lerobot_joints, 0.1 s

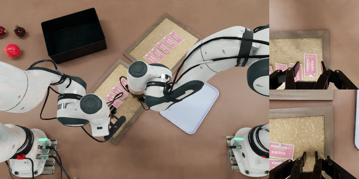R joints 42 34 23 -118 -25 149 123, 230 12 17, 0 1 -100, -63 -78 -1, 29. L joints -31 5 -42 -160 16 164 42, 94 161 53, 1 -1 -100, -76 64 -2, 63. Camera -91 12 1038, 34 1 -94, 0 -100 -1
{"right_j1.pos": 42.3, "right_j2.pos": 34.2, "right_j3.pos": 22.8, "right_j4.pos": -117.9, "right_j5.pos": -25.3, "right_j6.pos": 148.6, "right_j7.pos": 123.0, "right_grip.pos": 33, "left_j1.pos": -30.5, "left_j2.pos": 4.6, "left_j3.pos": -42.3, "left_j4.pos": -160.1, "left_j5.pos": 15.9, "left_j6.pos": 163.8, "left_j7.pos": 42.2, "left_grip.pos": 70}

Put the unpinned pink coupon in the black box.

{"right_j1.pos": 42.3, "right_j2.pos": 34.6, "right_j3.pos": 22.8, "right_j4.pos": -118.0, "right_j5.pos": -25.3, "right_j6.pos": 148.7, "right_j7.pos": 122.9, "right_grip.pos": 32, "left_j1.pos": -30.7, "left_j2.pos": 5.9, "left_j3.pos": -41.4, "left_j4.pos": -159.1, "left_j5.pos": 16.9, "left_j6.pos": 162.7, "left_j7.pos": 41.6, "left_grip.pos": 71}
